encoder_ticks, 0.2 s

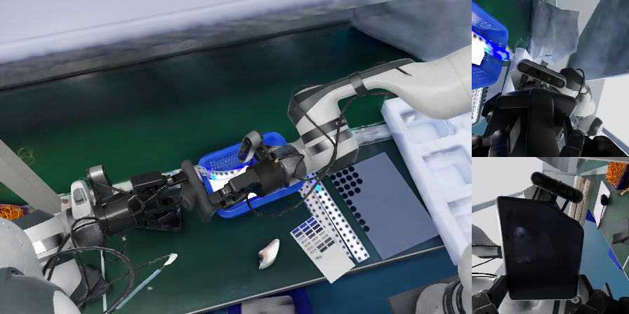R joints -39 58 68 -134 74 134 -77, 341 111 248, -24 97 10, 12 13 -98, 85. L joints -65 3 73 -156 -89 91 51, 386 147 275, 16 -99 -5, 27 -1 96, 56. Camera 37 141 1045, 44 -13 -89, -29 -96 0
1599,2711,2825,522,2886,3576,1169,85,1314,2077,2884,274,1030,3078,2625,56

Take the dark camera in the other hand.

1602,2712,2826,525,2887,3576,1169,45,1315,2081,2883,273,1030,3074,2627,16
